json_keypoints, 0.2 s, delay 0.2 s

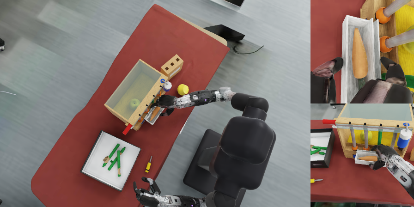R 435 -65 69, 46 41 -79, 89 -18 43, 63, tips 20 -4 141, 23 82 146, 4 36 87, -12 31 84, -31 30 83. L 353 311 243, 84 -50 -21, 54 71 46, 36, tips 14 15 141, 13 74 147, 15 37 84, 30 31 80, 47 27 75. Camera 324 192 1409, 10 -21 -97, -91 -42 0
{"right": {"points": [379.6, -114.4, 163.5, 398.0, -57.5, 51.5, 471.9, -72.3, 87.0], "thumb": [19.6, -4.3, 141.2], "index": [23.2, 81.8, 146.4], "middle": [4.2, 36.0, 87.4], "ring": [-12.2, 30.9, 84.3], "little": [-30.7, 30.2, 82.5]}, "left": {"points": [252.4, 370.4, 268.5, 368.3, 330.6, 255.6, 338.4, 291.0, 230.0], "thumb": [13.6, 14.8, 140.6], "index": [12.8, 74.1, 146.6], "middle": [14.5, 37.0, 84.0], "ring": [29.7, 30.7, 79.9], "little": [46.6, 26.9, 74.9]}}

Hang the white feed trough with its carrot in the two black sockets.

{"right": {"points": [381.0, -113.8, 160.4, 415.4, -60.2, 56.4, 453.7, -67.8, 74.0], "thumb": [19.7, -5.0, 141.1], "index": [23.2, 81.7, 146.4]}, "left": {"points": [252.3, 370.4, 268.5, 369.9, 332.8, 257.2, 336.5, 288.6, 228.6], "thumb": [13.6, 15.5, 140.5], "index": [12.8, 73.6, 146.5]}}
